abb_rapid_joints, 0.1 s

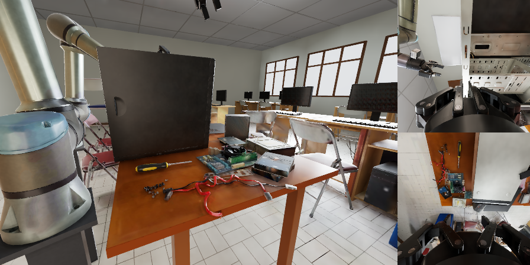R joints 80 -96 70 -89 -91 5, 524 -264 559, 42 -8 -91, 24 97 3, 82. L joints 62 -81 115 -207 -138 -80, 481 -30 436, 24 -97 -10, 5 11 -99, 15. Camera 82 -757 271, 59 77 -24, 79 -61 0
T_ROB_R: MoveAbsJ [80.0,-96.3,70.0,-89.1,-90.7,4.8], vmax, fine, tool0;
T_ROB_R: g_MoveTo 81.9;
T_ROB_L: MoveAbsJ [61.7,-81.1,115.1,-207.2,-137.5,-79.8], vmax, fine, tool0;
T_ROB_L: g_MoveTo 15.4;

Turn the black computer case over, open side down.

T_ROB_R: g_MoveTo 82.2;
T_ROB_L: MoveAbsJ [63.7,-79.1,115.5,-211.0,-139.8,-82.4], vmax, fine, tool0;
T_ROB_L: g_MoveTo 0.3;
